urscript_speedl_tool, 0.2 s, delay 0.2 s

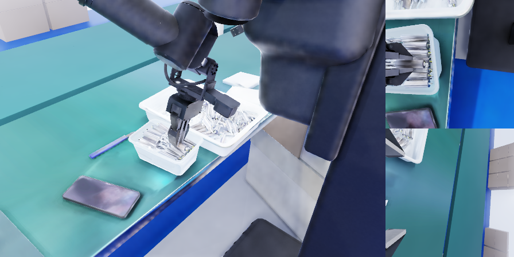R 146 352 1085, -74 57 35, 43 1 90, 107. L -41 489 642, -24 97 -9, -55 -21 -81, 14. Camera 571, 0 58 81, 100 0 0

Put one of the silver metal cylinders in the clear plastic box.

speedl(in_tool([0.000, 0.000, 0.000, 0.00, 0.00, 0.00]), a=5) # right
rq_move(0) # right
speedl(in_tool([0.000, 0.000, 0.000, -0.01, 0.00, -0.02]), a=5) # left
rq_move(186) # left
